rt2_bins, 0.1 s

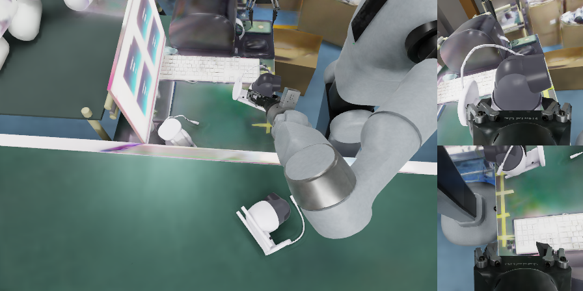R 299 -276 227, -8 30 -95, 99 -7 -10, 71. L 295 -38 139, 21 -82 -53, -95 -5 -30, 87. Camera 399 600 947, 3 -46 -89, -100 -7 0

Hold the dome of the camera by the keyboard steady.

0 128 128 128 128 128 128 80 127 123 127 125 132 129 81
